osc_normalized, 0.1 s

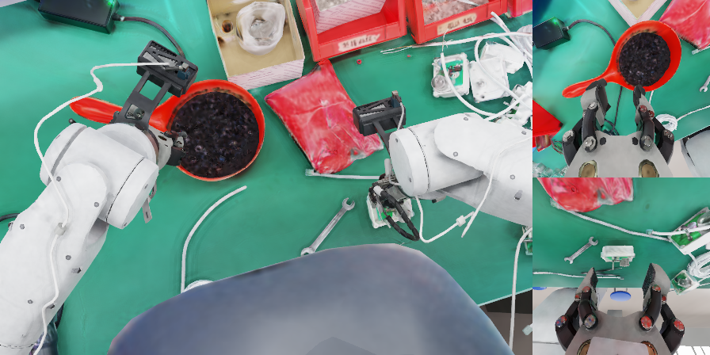R 270 -251 85, -1 0 -100, 1 -100 0, 83. L 443 58 171, 39 -23 -89, -70 -70 -13, 42. Camera 176 -13 1042, 18 -5 -98, -29 -96 0

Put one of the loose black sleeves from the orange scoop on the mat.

[0.009, -0.039, 0.030, 0.004, 0.012, 0.004, -0.40, 0.005, -0.039, -0.038, 0.056, 0.029, -0.057, 0.47]
